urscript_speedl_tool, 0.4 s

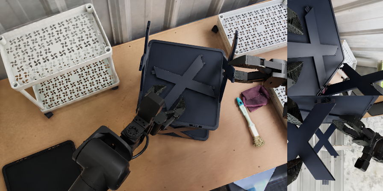R 232 868 385, -99 0 14, 0 -100 0, 69. L 92 958 338, 53 48 70, 80 0 -60, 58. Camera 1131, 0 95 33, 100 0 0

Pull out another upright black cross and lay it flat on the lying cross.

speedl(in_tool([0.000, 0.007, 0.000, 0.01, 0.00, 0.00]), a=5) # right
rq_move(179) # right
speedl(in_tool([0.000, 0.000, -0.001, 0.00, 0.00, 0.00]), a=5) # left
rq_move(98) # left
